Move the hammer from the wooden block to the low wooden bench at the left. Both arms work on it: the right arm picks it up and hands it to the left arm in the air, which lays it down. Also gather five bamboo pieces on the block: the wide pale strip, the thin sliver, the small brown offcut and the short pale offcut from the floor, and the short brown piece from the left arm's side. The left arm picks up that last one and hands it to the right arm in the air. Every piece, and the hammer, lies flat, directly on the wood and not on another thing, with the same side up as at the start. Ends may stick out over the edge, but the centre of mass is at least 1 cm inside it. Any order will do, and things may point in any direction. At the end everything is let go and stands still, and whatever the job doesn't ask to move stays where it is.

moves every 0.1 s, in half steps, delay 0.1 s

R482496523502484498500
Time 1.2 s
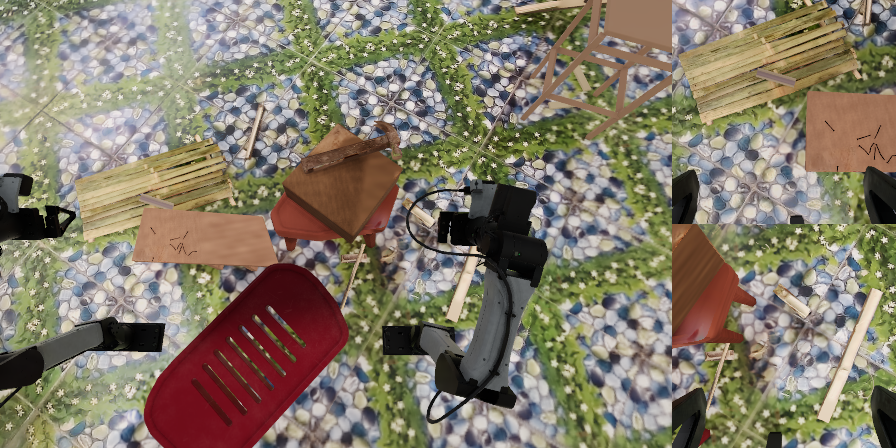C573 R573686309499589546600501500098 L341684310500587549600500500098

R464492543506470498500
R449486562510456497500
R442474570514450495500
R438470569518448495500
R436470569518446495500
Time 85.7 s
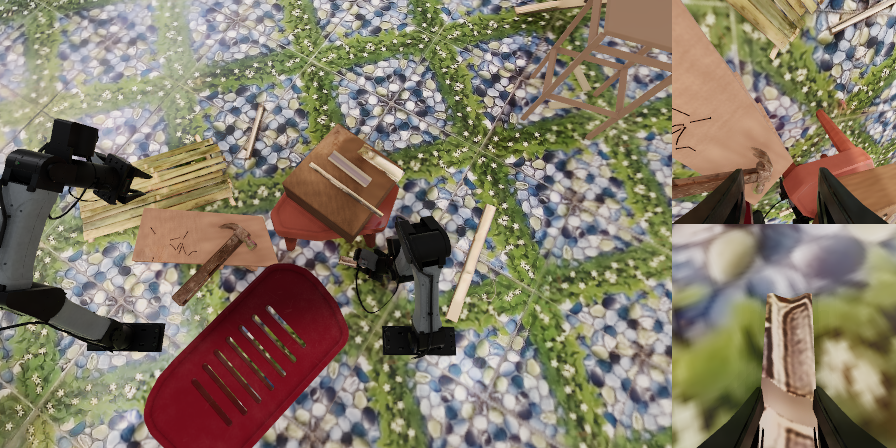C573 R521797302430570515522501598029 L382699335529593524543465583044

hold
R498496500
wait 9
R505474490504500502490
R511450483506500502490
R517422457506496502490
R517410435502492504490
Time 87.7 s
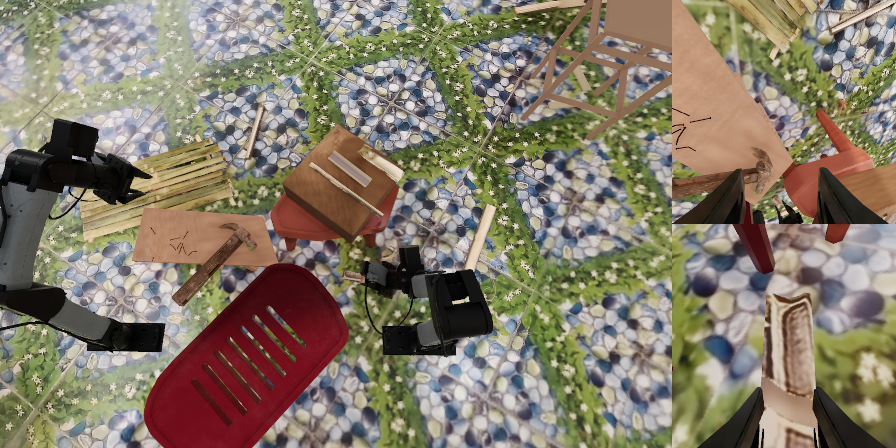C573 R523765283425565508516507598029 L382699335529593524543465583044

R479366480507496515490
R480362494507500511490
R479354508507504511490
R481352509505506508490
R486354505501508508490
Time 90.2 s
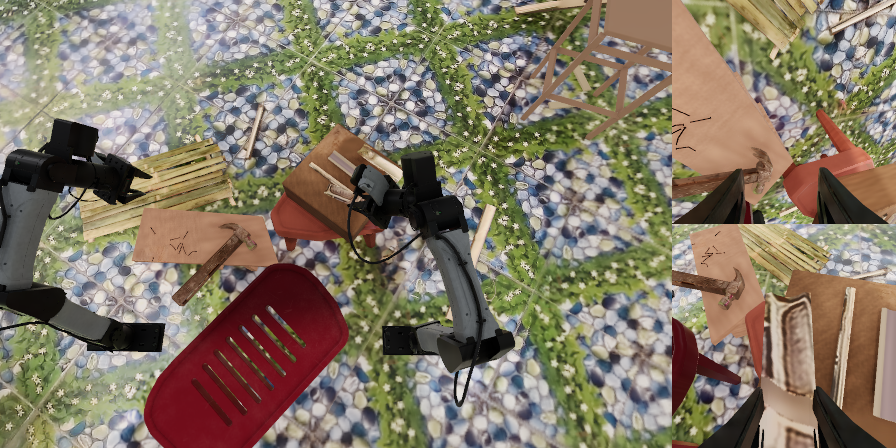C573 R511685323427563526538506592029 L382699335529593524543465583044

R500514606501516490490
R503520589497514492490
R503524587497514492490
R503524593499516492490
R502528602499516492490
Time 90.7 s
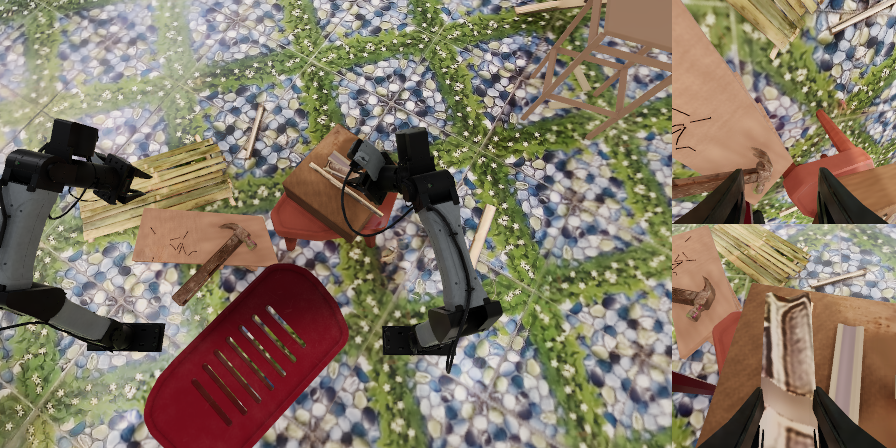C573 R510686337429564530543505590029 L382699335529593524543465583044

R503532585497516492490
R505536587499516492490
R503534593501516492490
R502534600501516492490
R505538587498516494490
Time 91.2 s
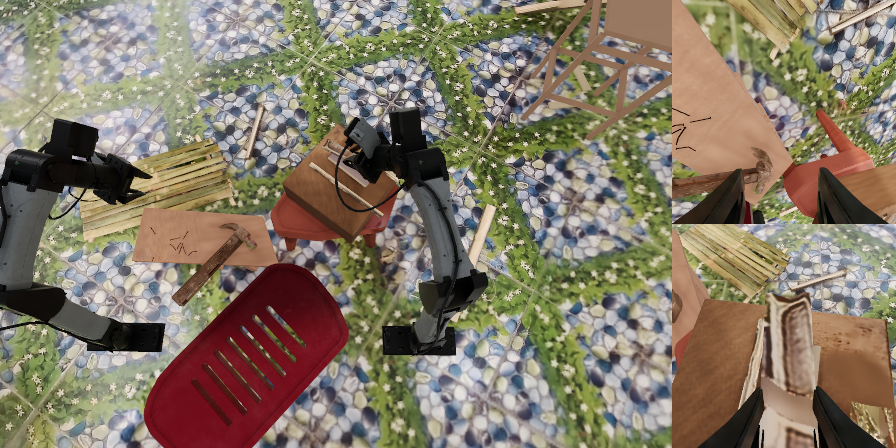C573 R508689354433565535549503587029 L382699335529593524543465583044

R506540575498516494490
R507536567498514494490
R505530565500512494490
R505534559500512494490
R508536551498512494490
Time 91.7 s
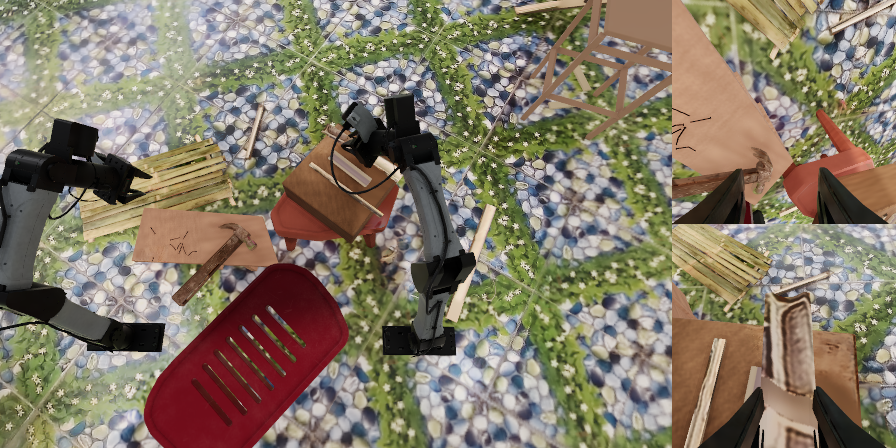C573 R508692363435566539553502585029 L382699335529593524543465583044

R508534545498510494490
R508530545500510496490
R507530543498510496490
R507530543498510496490
R507532541498510494490
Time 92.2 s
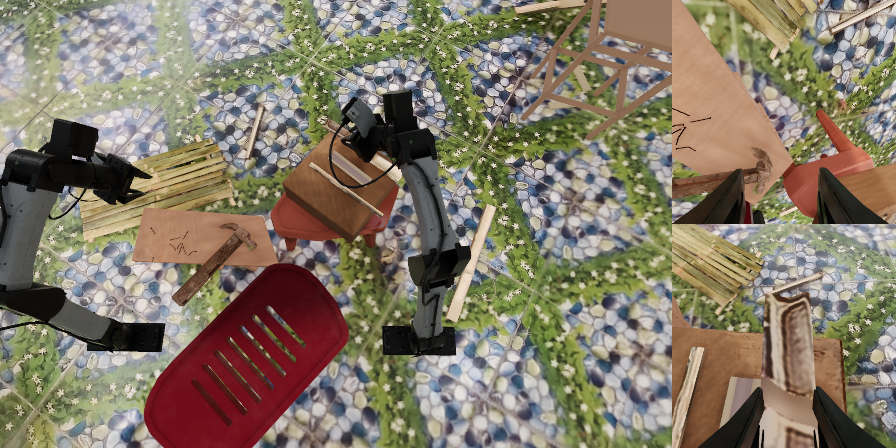C573 R508693368436565541555501584029 L382699335529593524543465583044

R507532533496508494490
R508530529496508494490
R508530525496508494490
R508530523496508496490
R508530521496506496490
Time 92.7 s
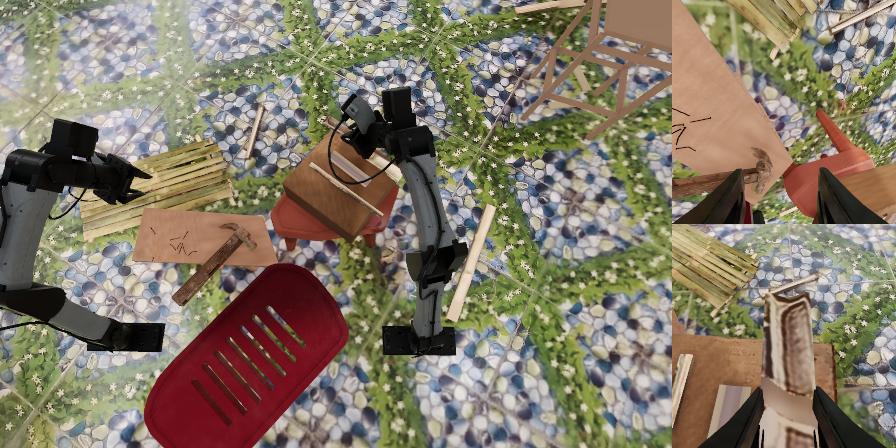C573 R508693369437565541555501583029 L382699335529593524543465583044

R508530521496506496490
R507526519498506496490
R505516514
R502504506
hold
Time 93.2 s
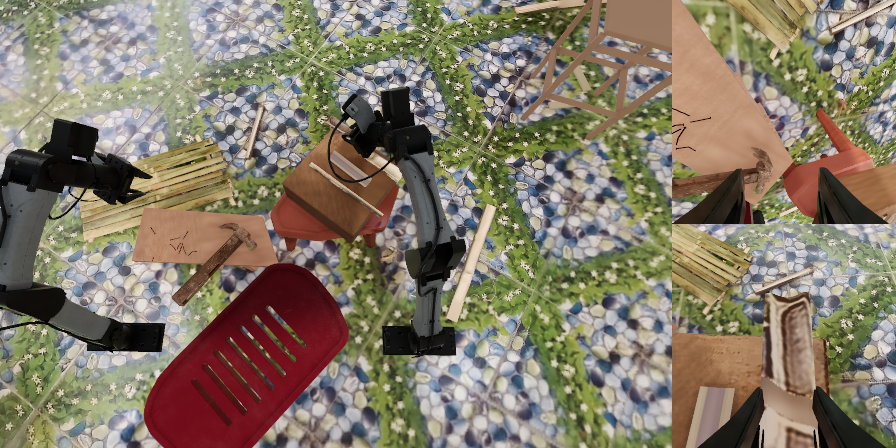C573 R509697372439567542558501582029 L382699335529593524543465583044

hold
hold
hold
R500504498
R496528500
R490554501
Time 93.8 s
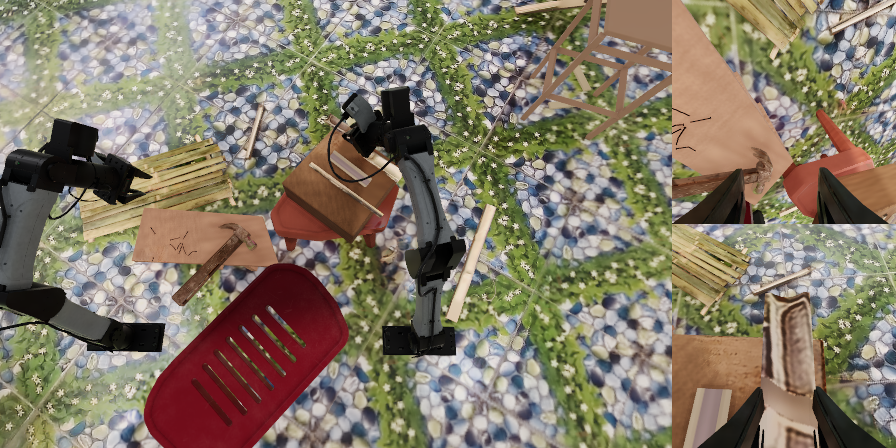C573 R508698373439566544558500581029 L382699335529593524543465583044

R491560491
R491534485
R495504482
R495504482
R495504484
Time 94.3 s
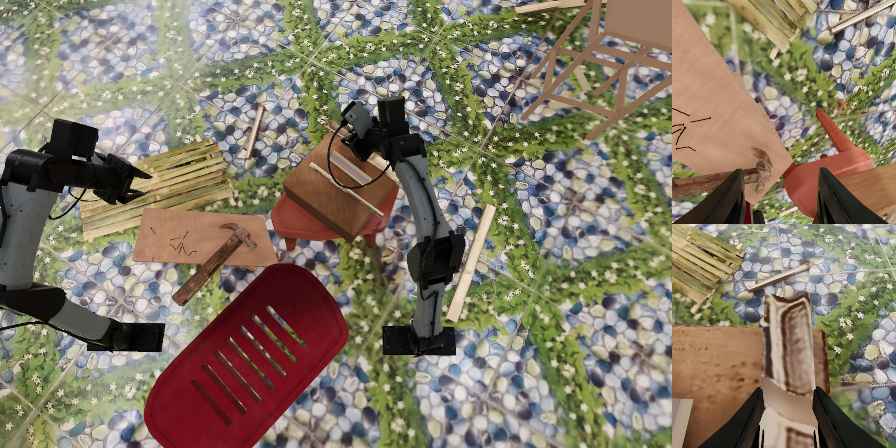C573 R508707375439566544559500581029 L382699335529593524543465583044

R495504484
R495504484
R495504484
R495504484496498498514
R495504488496498498514
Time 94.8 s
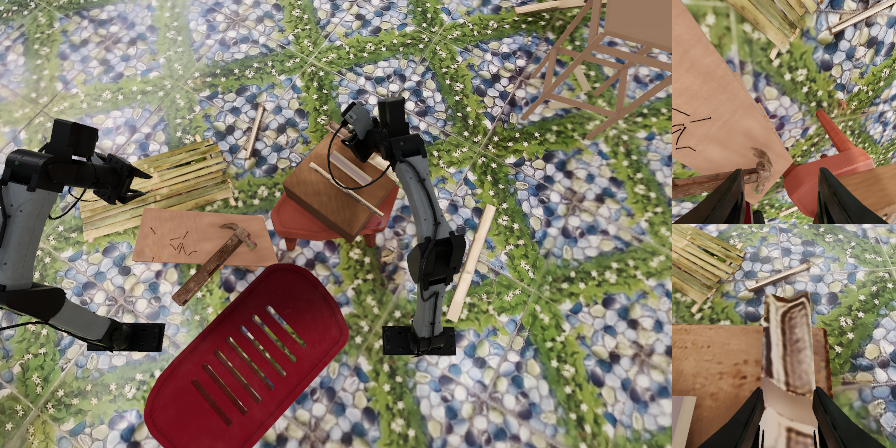C573 R508707374439566544559500581030 L382699335529593524543465583044

R495504492496498498512
R496502496
hold
hold
R509462491
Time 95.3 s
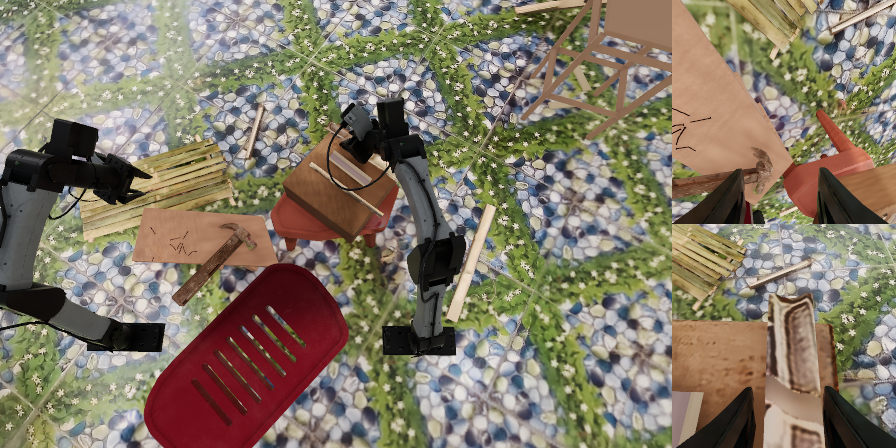C573 R508707373440567543559501581042 L382699335529593524543465583044

R523424484500500500500
R548420500506506502500
R569422521516514505500
R591444521510518505500
R575446516510514505500
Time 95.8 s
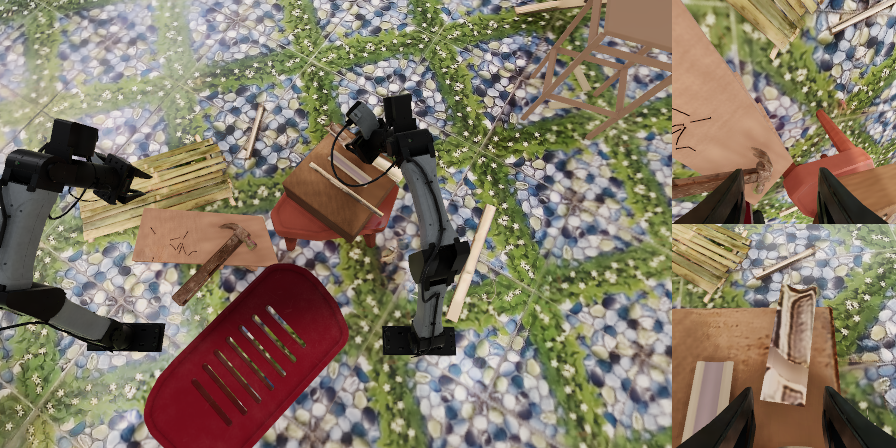C573 R514702369442571540561506579042 L382699335529593524543465583044

R575442514513516507500
R579438512517518507500
R594442509515522507500
R582450508513520507500
R580462506511520507500
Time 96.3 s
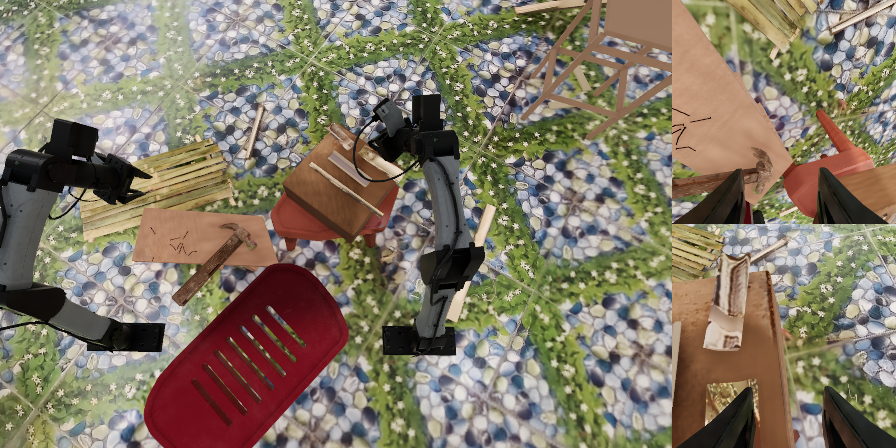C573 R531700370448571547571506570042 L382699335529593524543465583044

R582470502509522507500
R596472500508524507500
R582466502509520507500
R578470498512520505500
R579478494512522505500
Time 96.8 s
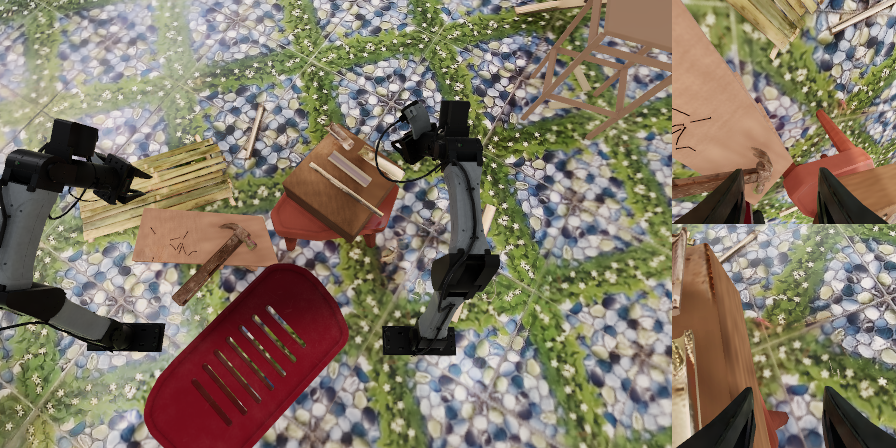C573 R545702370453572552579509560042 L382699335529593524543465583044

R591484489508524505500
R579478492508522505500
R575484490510522503505
R574492484510522501505
R586500477506524500500
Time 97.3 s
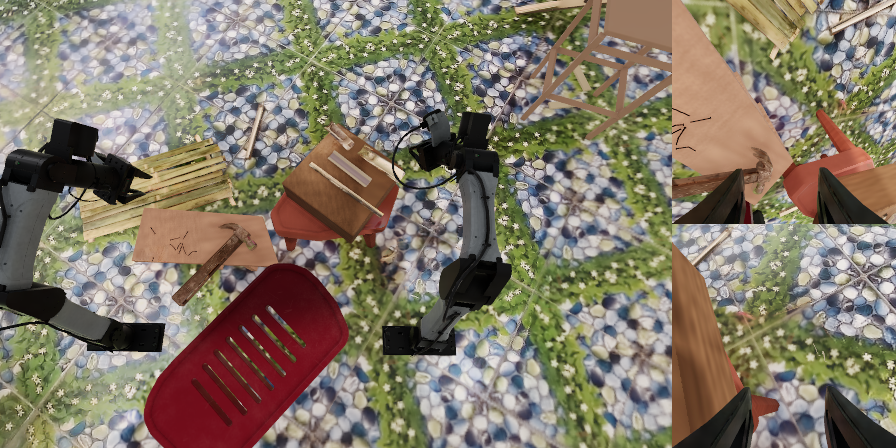C573 R558707366459572556586511549046 L382699335529593524543465583044

R576492484508522501500
R572498484508520499500
R568504477506520498500
R575512470504524498500
R566504477506520496500
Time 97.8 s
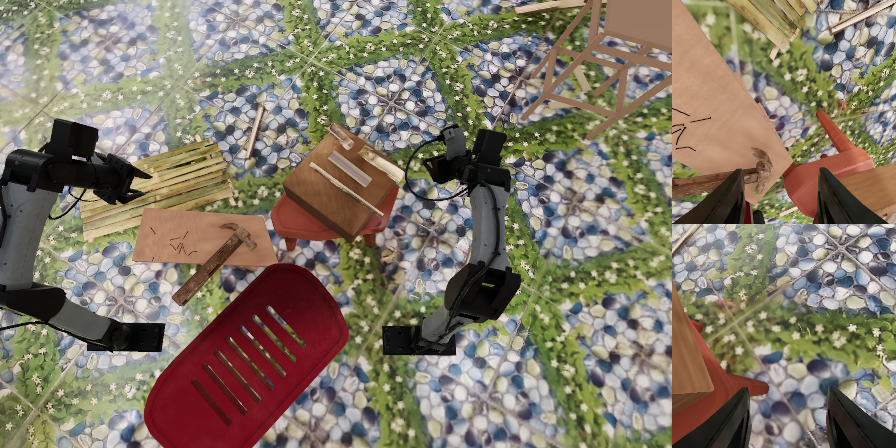C573 R571715360466575557592513538046 L382699335529593524543465583044

R562506475506520496508
R560512473506520496508
R567522465504522496500
R558512475506520496500
R556514472504520496500
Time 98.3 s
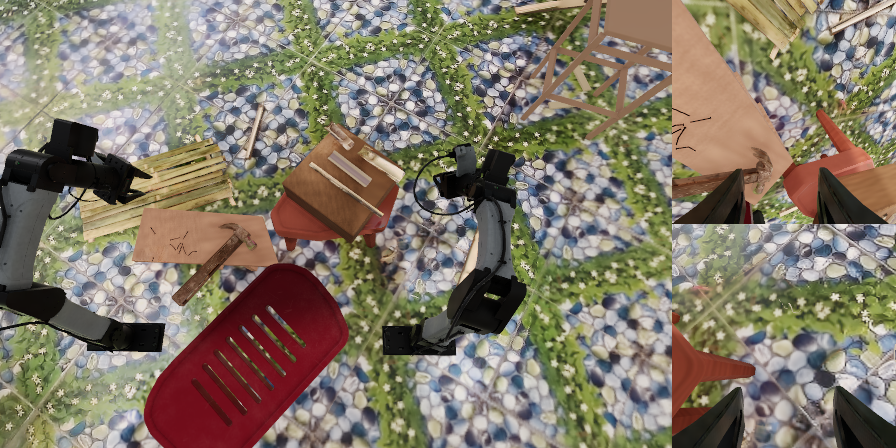C573 R580724352473578557595513527054 L382699335529593524543465583044

R555518468504520494500
R561526463504522494500
R554514472504518494500
R554516472504518496507
R555518470506520494507
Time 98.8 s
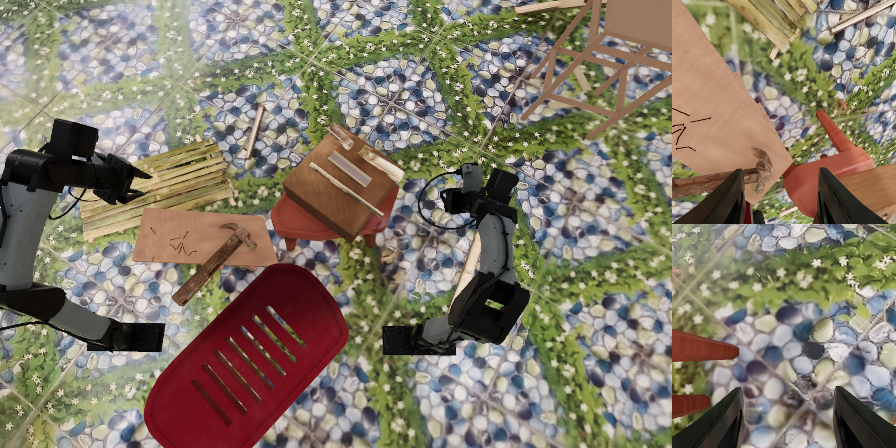C573 R587734344480580556598513517057 L382699335529593524543465583044

R559528461504522494500
R551518470504518494500
R553518470504520494500
R555522468507520492500
R561530459505524492500
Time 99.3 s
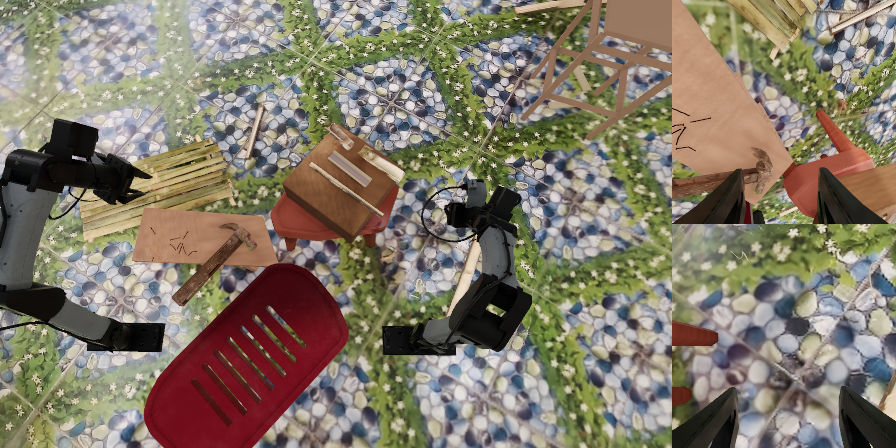C573 R594744335487582555599512506060 L382699335529593524543465583044

R553520468504520494500
R553520468502520494507
R555522468505520492507
R559532459503522492500
R551522466503520492500
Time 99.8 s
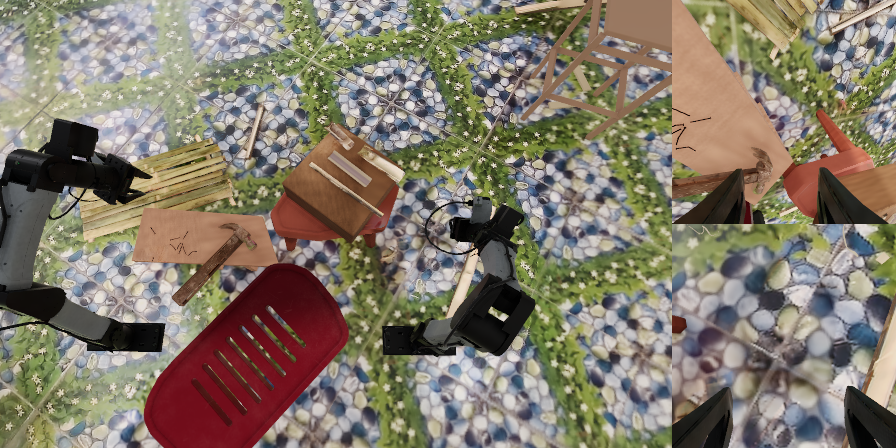C573 R601754326494585553599510494067 L382699335529593524543465583044

R551526466503520492500
R553532462503520492500
R558542450501524492500
R547534460500520494500
R544540457498518496500
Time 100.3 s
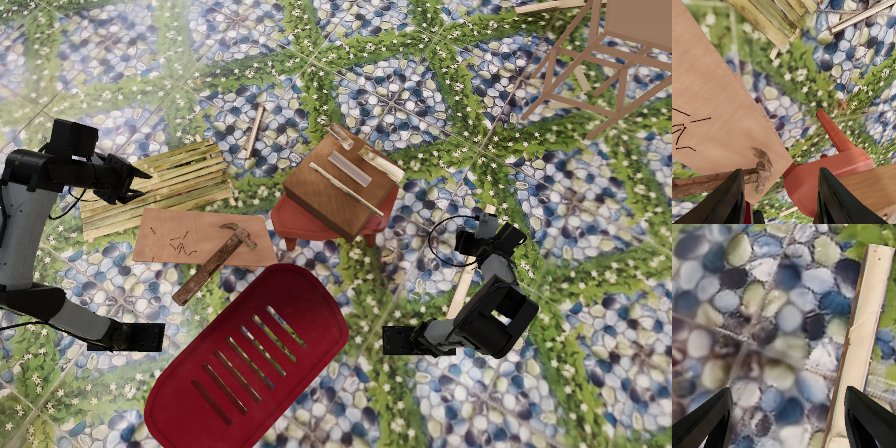C573 R608761317504586552598507482067 L382699335529593524543465583044

R548546454496520494500
R550552448496522494500
R542544455496518496500
R539536461496516496500
R537528467498514494500
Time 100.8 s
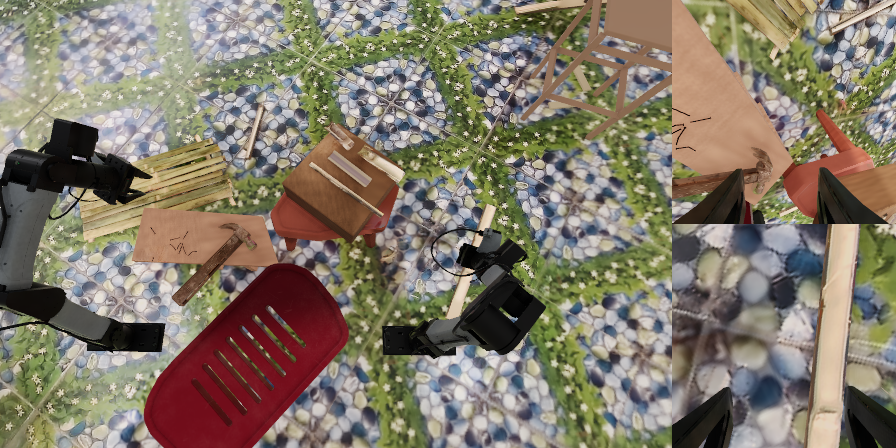C573 R613771308510587548595505470067 L382699335529593524543465583044

R535526469498514494500
R530522472498512494500
R530518476500510494500
R528514480500508494500
R526512482500508494500
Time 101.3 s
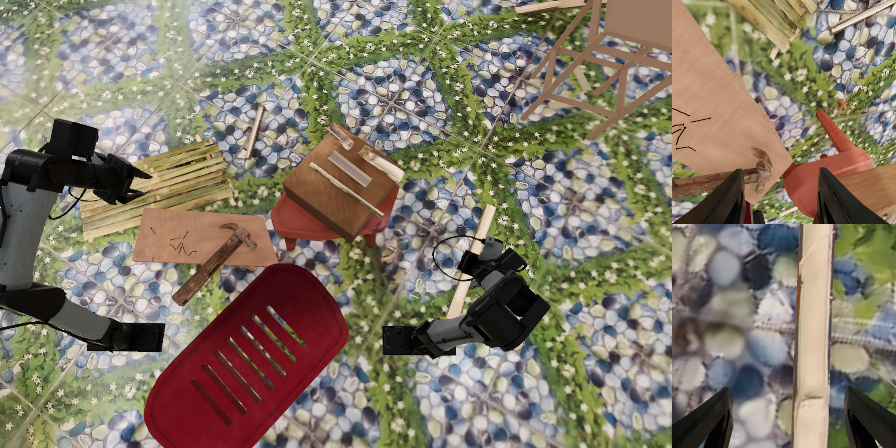C573 R616775302514588545593503464067 L382699335529593524543465583044

R525510486500506494500
R525510486500506494500
R525510486500506494500
R523508488502504494500
R521504492502504494500
